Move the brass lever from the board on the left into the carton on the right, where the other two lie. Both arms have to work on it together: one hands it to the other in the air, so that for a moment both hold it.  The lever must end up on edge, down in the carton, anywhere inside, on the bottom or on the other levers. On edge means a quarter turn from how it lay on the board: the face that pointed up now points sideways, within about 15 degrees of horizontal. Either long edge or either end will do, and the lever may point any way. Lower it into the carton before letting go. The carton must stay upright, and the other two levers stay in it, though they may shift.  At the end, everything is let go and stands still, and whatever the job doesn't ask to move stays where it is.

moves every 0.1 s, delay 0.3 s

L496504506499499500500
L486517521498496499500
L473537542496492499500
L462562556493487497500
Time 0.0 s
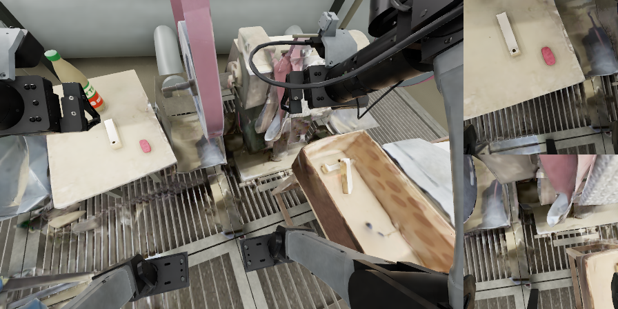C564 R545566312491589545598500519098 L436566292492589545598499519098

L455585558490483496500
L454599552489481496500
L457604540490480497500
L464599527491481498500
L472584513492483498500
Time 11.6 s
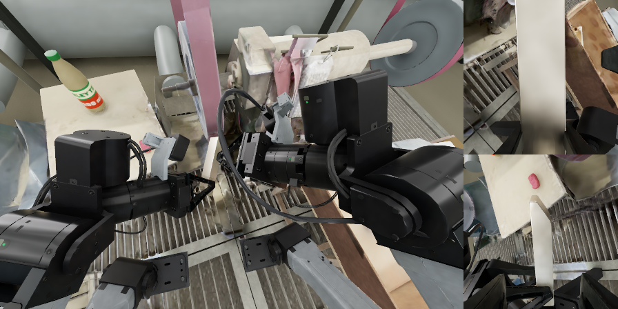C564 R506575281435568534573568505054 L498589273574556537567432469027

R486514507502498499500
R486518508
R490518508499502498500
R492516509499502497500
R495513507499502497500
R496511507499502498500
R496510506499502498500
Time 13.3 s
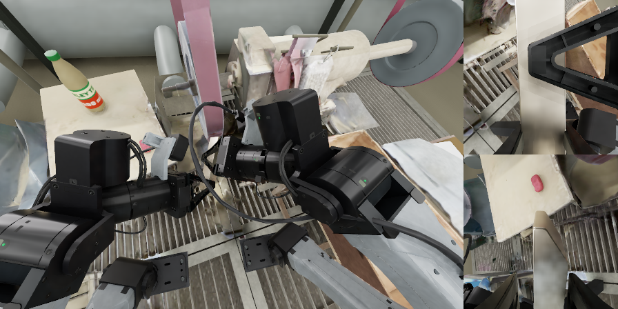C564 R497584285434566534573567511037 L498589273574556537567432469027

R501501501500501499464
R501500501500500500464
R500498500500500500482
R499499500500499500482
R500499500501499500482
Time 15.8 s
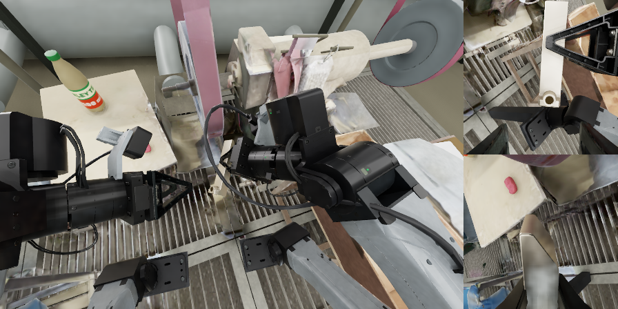C564 R507589287443575534579561501019 L485578270573558536567430475051

R539492509505499485490 L499496502503501500500
R539495509505499484490 L499496502
R542496510506499483490 L499497501
R544497509505499482490 L499498501
R545498508504499482490
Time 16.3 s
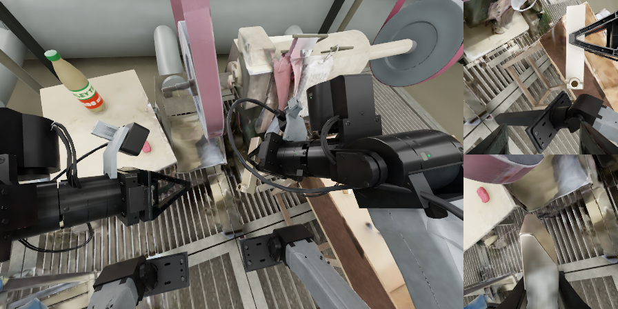C564 R525586288459583539589546497019 L485577270574556537567433469051

R546499507503498481490
R547499506503497481490
R547500505502496481490
R533499503501496485490
R533499500500495485490
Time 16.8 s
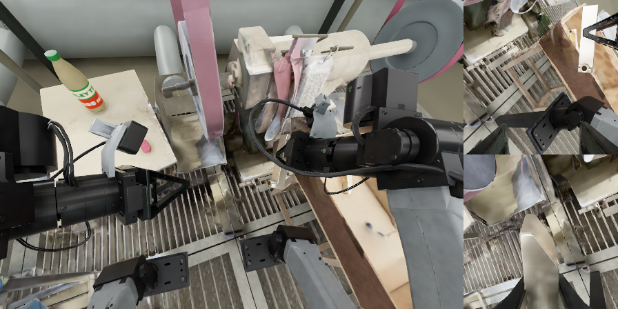C564 R543587291479587544596527493019 L485577270574556537567433468051

R538499498499497485490
R546500497499498483490
R533500498498497486490
R533500496498494489490
R538500494499494492490
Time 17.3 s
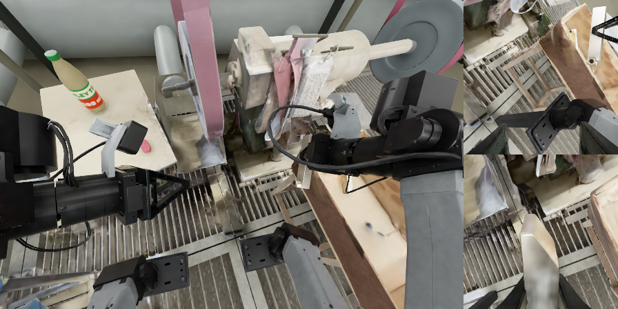C564 R556587291493589545599512493019 L485577270574556537567433468051

R544500493499493493490
R528499496500490495490
R525499495501488497490
R529499492501488499490
R536500489501488499490
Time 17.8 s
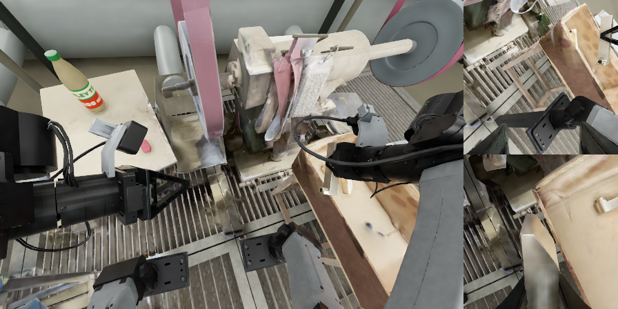C564 R573590288502591541600501493019 L485577270574556537567433468051

R524499494501488499490
R522499492499487499490
R525498488497488500490
R535501483495489500490
R525501488497490500490
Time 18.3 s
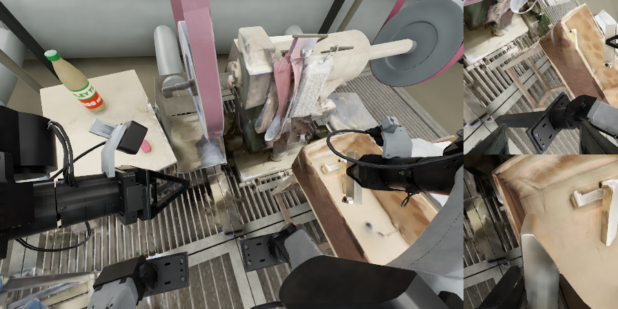C564 R585591283499592539600501500019 L485577270574556537567433468051

R524502486495490499490
R526502482492490498490
R534505476489491498490
R525506480491492499490
R525509479490492499490
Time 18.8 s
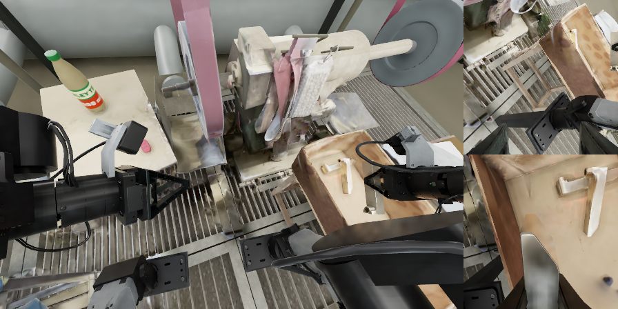C564 R596592278497594534600501507019 L485577270574556537567433468051

R527510477489492499490
R533513473487492499490
R523511478489494500490
R521517479489494499490
R523522480489494498490
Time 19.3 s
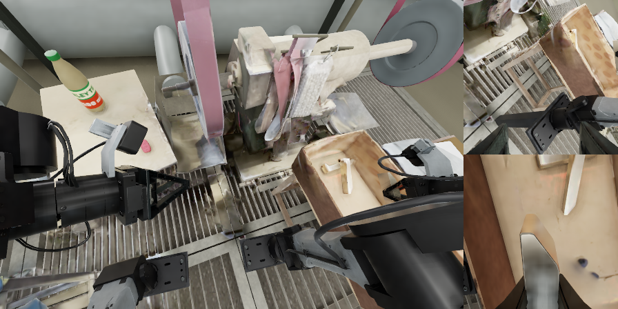C564 R608596271497597523599500514019 L485577270574556537567433468051

R527529476486494499490
R516539478486496502490
R506545482486497502490
R497550485487497503490
R492538487489498505490
